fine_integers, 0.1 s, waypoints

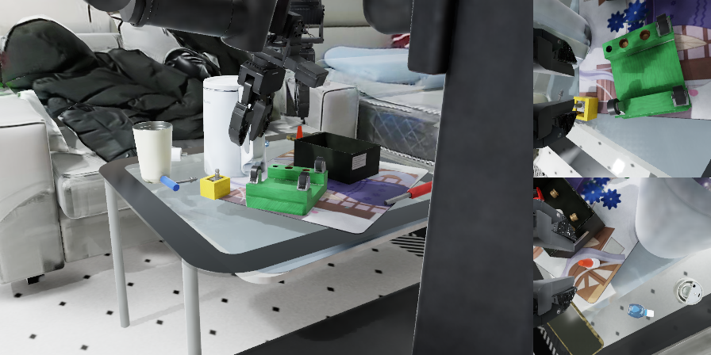R 499 -175 119, 0 0 -100, 87 -49 0, 37. L 339 78 124, 28 9 -95, -40 92 -3, 33. Camera -527 573 387, 80 -50 -33, -53 -85 0
49949,-17526,11890,27136,15772,7,3686,33948,7761,12419,-5879,27782,450,3333

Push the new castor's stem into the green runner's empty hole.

49831,-17409,11837,27149,15711,-34,3758,34362,9941,11863,-5198,27293,725,3308
